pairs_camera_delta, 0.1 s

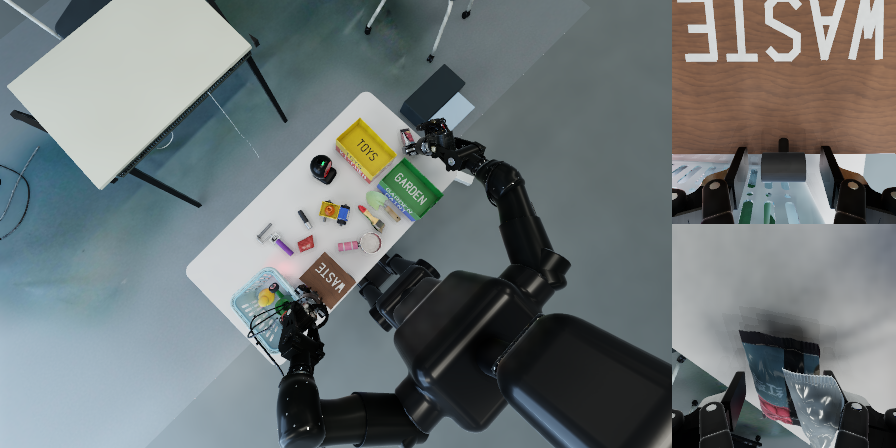R 344 -354 1053, -14 -31 94, -95 32 -3, 63. L -84 279 914, 6 3 100, 72 69 -7, 56. Camera 1047, 0 -10 -100

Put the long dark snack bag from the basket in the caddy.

R: position x=+0 y=-1 z=+4 rotation rx=+0.1 ry=+0.0 rz=+0.0 grip=-1 | L: position x=+1 y=-1 z=-7 rotation rx=+0.1 ry=+0.0 rz=+0.0 grip=-1
